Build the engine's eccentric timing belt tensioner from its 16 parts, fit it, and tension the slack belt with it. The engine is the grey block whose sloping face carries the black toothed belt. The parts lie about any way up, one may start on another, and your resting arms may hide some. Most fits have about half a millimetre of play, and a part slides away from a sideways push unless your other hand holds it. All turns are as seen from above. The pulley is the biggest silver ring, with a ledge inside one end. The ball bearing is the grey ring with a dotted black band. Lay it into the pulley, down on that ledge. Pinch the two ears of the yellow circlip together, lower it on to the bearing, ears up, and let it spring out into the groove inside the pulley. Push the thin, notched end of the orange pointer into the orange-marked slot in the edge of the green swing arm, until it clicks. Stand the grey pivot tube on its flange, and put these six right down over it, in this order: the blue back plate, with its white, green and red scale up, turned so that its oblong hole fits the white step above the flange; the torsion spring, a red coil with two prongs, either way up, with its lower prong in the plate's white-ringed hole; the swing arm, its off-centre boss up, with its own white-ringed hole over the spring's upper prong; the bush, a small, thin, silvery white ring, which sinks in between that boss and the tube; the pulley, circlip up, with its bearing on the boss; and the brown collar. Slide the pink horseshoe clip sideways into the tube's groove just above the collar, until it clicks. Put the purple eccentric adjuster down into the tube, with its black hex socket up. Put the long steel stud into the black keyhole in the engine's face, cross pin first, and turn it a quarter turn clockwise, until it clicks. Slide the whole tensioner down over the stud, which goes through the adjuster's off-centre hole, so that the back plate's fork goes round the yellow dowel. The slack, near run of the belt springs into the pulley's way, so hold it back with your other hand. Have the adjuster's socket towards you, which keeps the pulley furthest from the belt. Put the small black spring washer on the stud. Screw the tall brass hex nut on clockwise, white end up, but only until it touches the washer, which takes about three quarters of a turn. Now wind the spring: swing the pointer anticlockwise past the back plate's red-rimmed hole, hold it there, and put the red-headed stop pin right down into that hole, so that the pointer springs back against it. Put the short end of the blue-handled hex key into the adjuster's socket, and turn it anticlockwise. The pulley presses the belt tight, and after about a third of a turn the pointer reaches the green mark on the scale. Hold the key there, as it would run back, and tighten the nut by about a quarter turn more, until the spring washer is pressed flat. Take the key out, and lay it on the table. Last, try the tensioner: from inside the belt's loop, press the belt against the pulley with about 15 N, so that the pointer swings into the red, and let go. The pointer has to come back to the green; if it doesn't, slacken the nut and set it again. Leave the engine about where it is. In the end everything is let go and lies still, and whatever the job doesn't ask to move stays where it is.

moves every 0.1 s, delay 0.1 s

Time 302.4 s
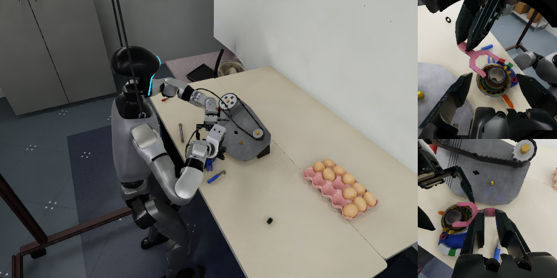C542 R512690447551556565579498439016e479664376 L498698456496557418400500505081e457658506

hold
hold
hold
R499503500 L500505499
R499505500 L500511500
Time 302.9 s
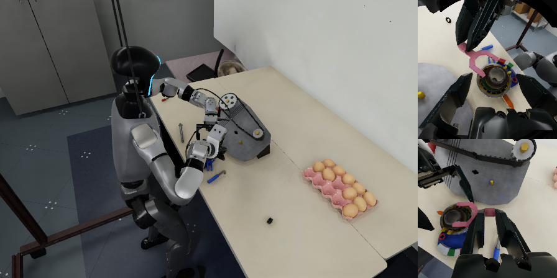C542 R512690447551556565579498439016e479665376 L499698456496557418400501505081e457658506

R499507500 L500515500
R500508499 L499517501
R499508499 L499515501
R499508499499500500490 L499512502
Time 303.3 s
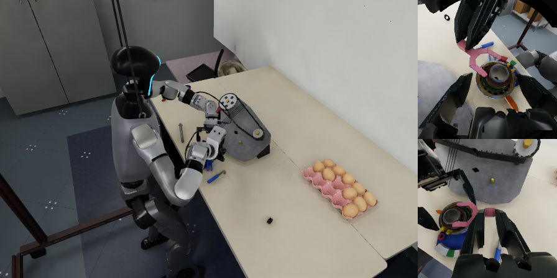C542 R512692447551556565579498439016e478666376 L499702455496557418400502505081e458660505

R499505500 L499508501
R500503500 L498505501
L497504500
L497503500
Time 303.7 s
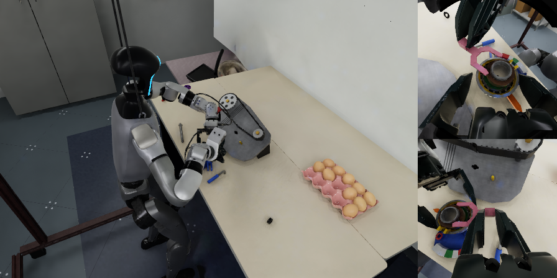C542 R512694447551557565579498439016e478666376 L499704456497557418400502505081e458661504

L497503500
L497503500
L497503500
L497503500
L497503500
L497503500
L498503501
L498503501
L498502501
L498502500
L498502500
L498502501
L499502501
L499502501
L499502501
L499502500
L499502500
hold
L499501500500500501460
L499501500500500501460
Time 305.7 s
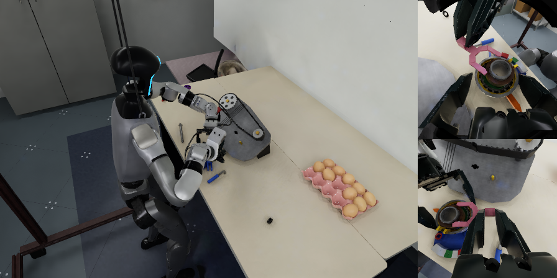C542 R512694447551557565579498439016e478667376 L499704456496557418400501506072e458661504

L499501500500500501460
L499501500500500501460
L499501500500500501460
hold
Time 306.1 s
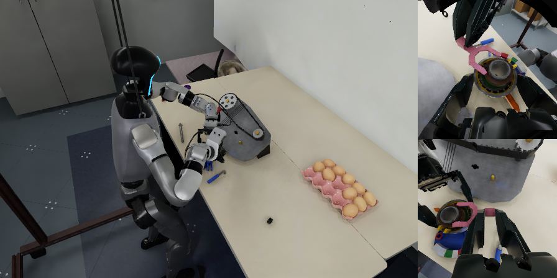C542 R511694447551557565579498439016e478667376 L499704456496557418400501506072e458661504

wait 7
R500501500
R500502500
R500503500
R500504499
R501505499
R501506498499501501490
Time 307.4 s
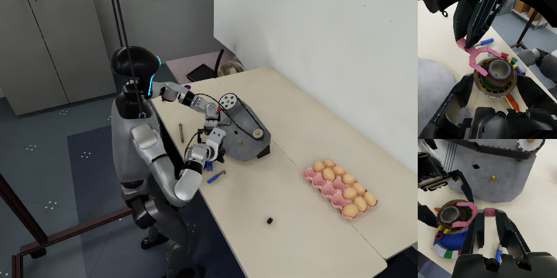C542 R511695447551556565580497440016e478667377 L499704456496557418400501506072e458661504

R501504498
R500503498
R500502499
R500502499
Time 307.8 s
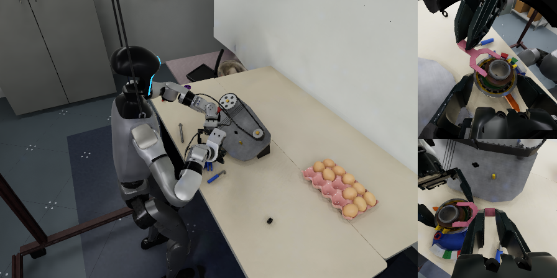C542 R511696447551557565580498440016e478667377 L499704456496557418400501506072e458661504

R500502499
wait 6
R500501500499501501490
R498502500
R496502501
R495502502
R494502503
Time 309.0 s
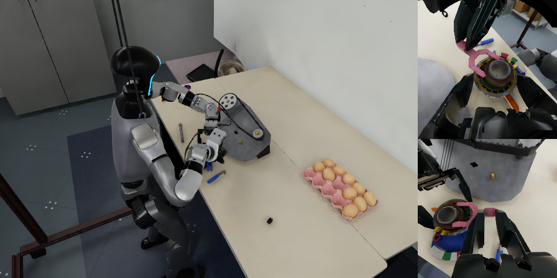C542 R512695447552557563578497438016e478668377 L499704456496557418400501506072e458661504

R493502503
R492502504
R491502504
R491502505
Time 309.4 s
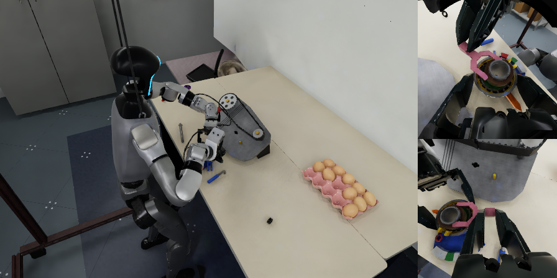C542 R511695448553557563578496437016e478669378 L499704456496557418400501506072e458661504

R490502506500498503490
R488503507500498503490
R487503508501497503490
R486503509501496503490
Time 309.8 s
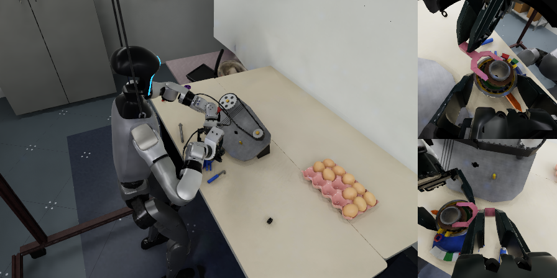C542 R510695448555557561577495436016e479670379 L498704456495557418400501506072e458661504

R485502509501496503490
R486503508501496503490 L501501498
R487503507501496504490 L502501498
R488503507501495504490 L502501498
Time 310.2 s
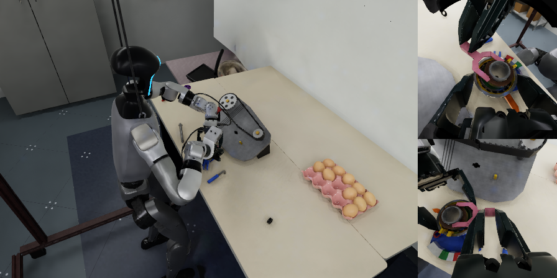C542 R509695449556557560576494435016e479671380 L498704457495557418400500506072e458661504

R488503506501495504490 L502501498
R488503506501495504490 L502500498
R488503506502495504490 L502500498
R488503506501495504490 L502501498
R488503506501495504490 L502501498
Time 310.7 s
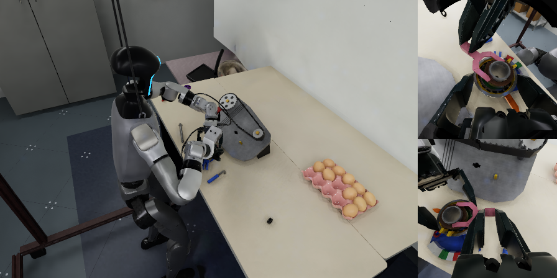C542 R509695449556557560576494435016e479671380 L498704457495557418400500507072e458661504

R488503506501495504490 L502500498
R488503506501495504490 L501500497
R488503506501495504490 L502501498
R489503506501496504490 L502501498
R489503506501495504490 L502501498
R489503506501495504490 L502500497
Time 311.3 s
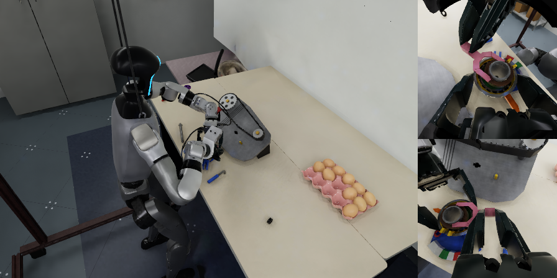C542 R509695449556557560576494435016e479671380 L498704457495557418400500507072e458661504

R489503506502495504490 L502500497
R489503506502495504490 L502501498
R491502505502496503490 L502502498
R493502503501496503490 L502504498
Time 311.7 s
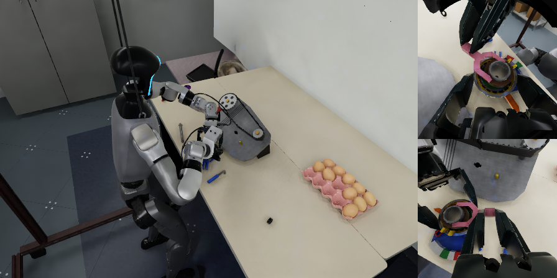C542 R509695450555557561577495436016e479670380 L498704457495557418400500507072e458661504

R496502501501496503490 L502503498
R498501500501497503490 L501503497
R500501499501498502490 L501503497
R501501498 L501503498
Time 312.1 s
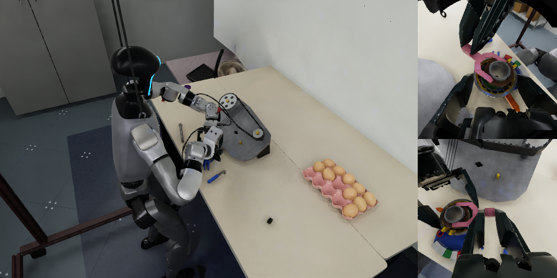C542 R509696449553558562578497438016e479670379 L498704456494557418400501507072e458662504

R503500497 L501503499
R503500497 L501503499
R503500497 L501503499
R502499498 L501503500
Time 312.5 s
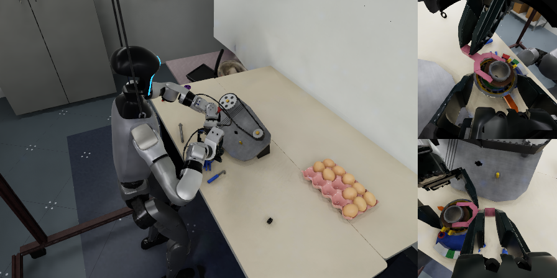C542 R510696449550558564579499439016e479669379 L498704456495556418400501507072e458662504

R502499499 L500503500
L500502500
L500503500
L501503501
L501503501
L500503500
L500502500
L500503500
L501503501
L501503501
L500503501
L500502500
L500502500
L501503501
L501503501
R500500500 L501503501
R500501499 L500503500
L500502500
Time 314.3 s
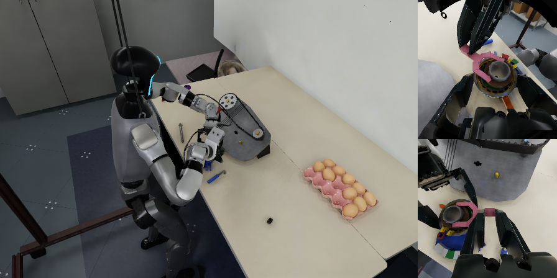C542 R510696448551558564579498439016e479669378 L499704455495556417400501507072e458662503

R500502499500500501490 L500503500
R498502500 L501503501
R497502501 L501503501
R496502502 L500503501
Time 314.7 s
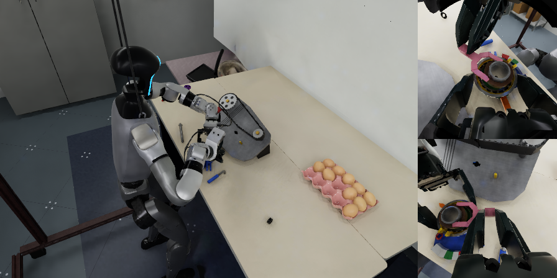C542 R511696448551558563579498438016e478669378 L498704455495556417400501507072e458662503

R495502503 L500502501
R494502503 L500503501
R493502504 L501503502
R492502505501498502490 L501503501
